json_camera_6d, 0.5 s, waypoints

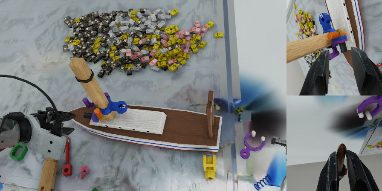R 313 99 600, 30 -13 94, -94 -21 27, 10. L -165 62 668, 64 -5 76, -29 91 30, 25. Camera 717, -21 -55 -81
{"right": {"position": [0.313, 0.099, 0.600], "rotation": [-0.167, 0.968, 0.187, -0.939, -0.214, 0.269], "gripper": 0.010}, "left": {"position": [-0.165, 0.062, 0.668], "rotation": [0.709, 0.415, -0.570, -0.289, 0.909, 0.301], "gripper": 0.025}}

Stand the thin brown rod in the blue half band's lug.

{"right": {"position": [0.256, -0.002, 0.586], "rotation": [-0.633, 0.638, 0.439, -0.715, -0.699, -0.015], "gripper": 0.000}, "left": {"position": [-0.147, 0.058, 0.648], "rotation": [0.691, 0.098, -0.716, 0.028, 0.986, 0.162], "gripper": 0.026}}
